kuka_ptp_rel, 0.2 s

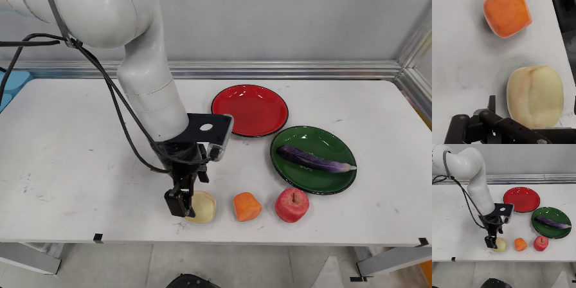R joints 44 54 168 -120 -55 -72 2, 319 -19 57, -5 -26 -97, -96 -24 11, 86. Camera 151 -165 526, 53 32 -78, 51 -86 0

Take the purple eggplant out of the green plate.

PTP_REL {A1 0.32, A2 3.59, A3 0.72, A4 6.01, A5 1.19, A6 -2.24, A7 -1.73}
GRIP(82.2)
